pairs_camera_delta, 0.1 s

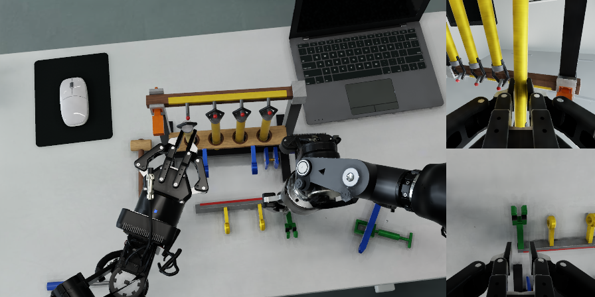R 134 116 1166, -5 30 95, -100 3 -6, 25. L -61 -22 1024, 34 -91 23, -94 -34 2, 16. Camera 1212, 0 -33 -94

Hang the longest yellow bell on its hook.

R: position x=-2 y=+0 z=+4 rotation rx=+0.2 ry=+0.8 rz=-1.9 grip=-1 | L: position x=+1 y=+0 z=+0 rotation rx=-0.1 ry=+0.0 rz=+0.2 grip=-16
